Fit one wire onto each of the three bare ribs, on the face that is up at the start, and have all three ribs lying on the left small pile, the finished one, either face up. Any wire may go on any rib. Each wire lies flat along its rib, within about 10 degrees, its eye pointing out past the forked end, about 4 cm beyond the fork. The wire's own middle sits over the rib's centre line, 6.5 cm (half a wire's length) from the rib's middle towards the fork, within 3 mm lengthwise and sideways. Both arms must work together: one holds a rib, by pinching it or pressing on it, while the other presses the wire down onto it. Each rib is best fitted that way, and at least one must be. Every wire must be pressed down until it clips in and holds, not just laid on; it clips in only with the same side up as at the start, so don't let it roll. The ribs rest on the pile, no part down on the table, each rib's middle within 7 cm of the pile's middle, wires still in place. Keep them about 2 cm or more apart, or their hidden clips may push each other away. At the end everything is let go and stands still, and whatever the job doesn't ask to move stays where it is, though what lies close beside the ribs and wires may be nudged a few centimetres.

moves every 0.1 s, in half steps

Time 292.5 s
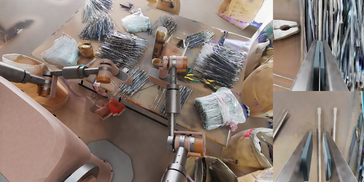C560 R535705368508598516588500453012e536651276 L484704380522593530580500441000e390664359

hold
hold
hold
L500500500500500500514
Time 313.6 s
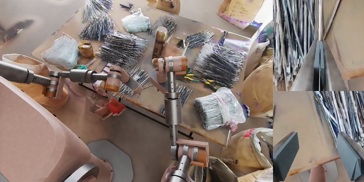C560 R535687350518597516565501424046e540656270 L499698364526593527572500431000e403658354

R523480458502494496500 L474522541500474500500
R520484465502496496500 L487526521500486500500
R513490477 L494522506
R507494486502496499500 L499514503
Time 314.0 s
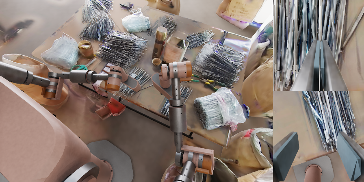C560 R538683342519596518568500427046e544658265 L495703370522593530580500441000e401660354

R503496493 L500508500
L500504500
hold
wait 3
L500500500500500500514
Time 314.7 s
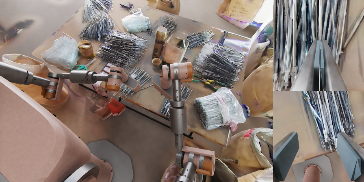C560 R538683342519596519569500428046e544659264 L495704370522593530581500441004e401660354

L500498500500500500510
L500486500
L500472500
L498450504
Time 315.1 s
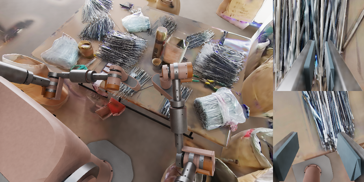C560 R538683342519596519569500428046e544659264 L494701370521593530581501441011e401659354

L496432508
L484414520500500500536
L472404530500500500536
L474428529501500497517e494474545
